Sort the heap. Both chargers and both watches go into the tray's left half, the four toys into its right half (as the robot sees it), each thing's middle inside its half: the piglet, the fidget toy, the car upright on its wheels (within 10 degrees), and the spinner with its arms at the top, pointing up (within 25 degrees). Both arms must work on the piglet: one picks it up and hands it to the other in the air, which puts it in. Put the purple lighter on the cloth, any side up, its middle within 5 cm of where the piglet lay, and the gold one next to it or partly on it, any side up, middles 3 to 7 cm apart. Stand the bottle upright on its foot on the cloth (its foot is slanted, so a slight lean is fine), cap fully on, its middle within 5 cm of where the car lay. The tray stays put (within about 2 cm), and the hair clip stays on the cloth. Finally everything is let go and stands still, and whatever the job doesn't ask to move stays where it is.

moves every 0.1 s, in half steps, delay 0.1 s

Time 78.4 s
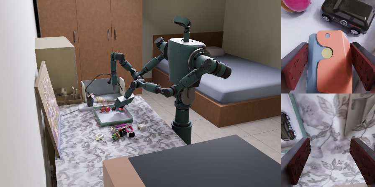C520 R448689775499600500487500599043e488664814 L459713736458583537566500575042e550651666

L500510500
L500512500
L500506500500500500515
L500500500500500500515
L500500500500500500508
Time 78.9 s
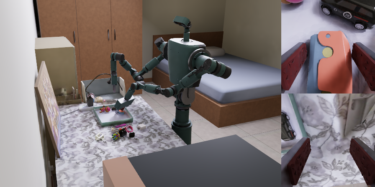C520 R448689775499600500487500599043e488664814 L459716735458583537566500575052e550651666

hold
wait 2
L503488497
L506478496
L506476496
L507476494
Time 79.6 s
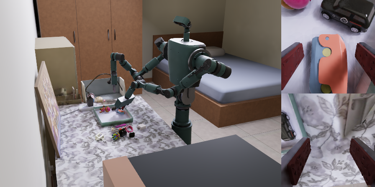C520 R448689775499600500487500599043e488664814 L459712735458583537566500575056e551652666

L507474494507486494500e515512510
L507474494513472488500e518512515
L508476495516468487494
L508474496516470487494
L505486498509482493500
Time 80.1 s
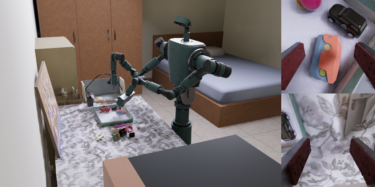C520 R448689775499600500487500599043e488664814 L461706733457583536550488586052e554655667

L502496501
hold
hold
hold
L500502494499498497500e498498499
L501502475496488492500e495498496
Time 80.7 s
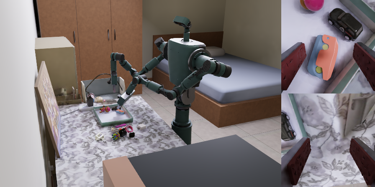C520 R448689775499600500487500599043e488664814 L461705733457583536545485588051e554655668

L502502449494474487500e495498492
L502500426493462485500e493500489
L502498407490454481500e492500486
L507492394488446481500e490498486
L510486386487440484500e491500484
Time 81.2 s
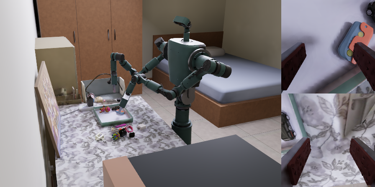C520 R448689775499600500487500599043e488664814 L463705716461591518512486598051e553655666

L515482384488436487500e492500482
L518476389488438491500e491500484
L520472401488442493500e491498484
L520474418491450497500e492496488
L515478437492462499500e495498490
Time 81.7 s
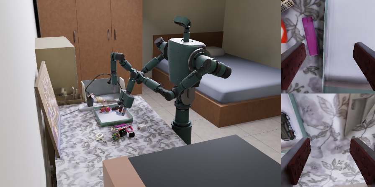C520 R448689775499600500487500599043e488664814 L467699687469594488456498590051e551654662

L509488463496478500500e496498494
L503494486498492499500e499500497
hold
hold
hold
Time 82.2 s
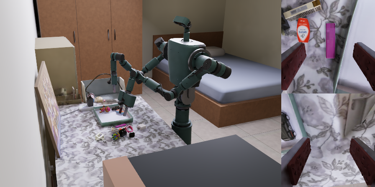C520 R448689775499600500487500599043e488664814 L469697680472594480444501583051e550654661

hold
L498512499500500500481
L497524497500500500481
L497528497500500500491
L497528497
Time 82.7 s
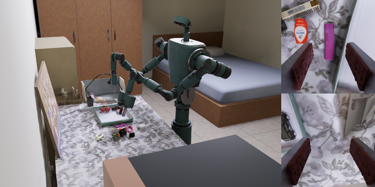C520 R448689775499600500487500599043e488664814 L468699680471594480444500583034e550655660

L496528499
L497528497
L497528497
L495528496
L497516497
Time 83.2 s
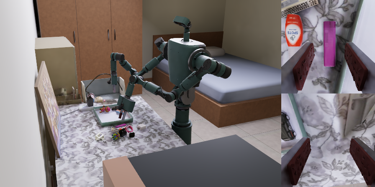C520 R448689775499600500487500599043e488664814 L467707679472594480444500583032e551656659

L498516499
L496524499
L497528497
L497528497
L498516499
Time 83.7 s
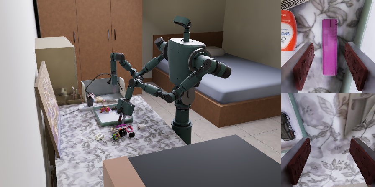C520 R448689775499600500487500599043e488664814 L466713679471594480444500583032e551657658

L497516497
L497520497
L499516497
L498512499
L498512499
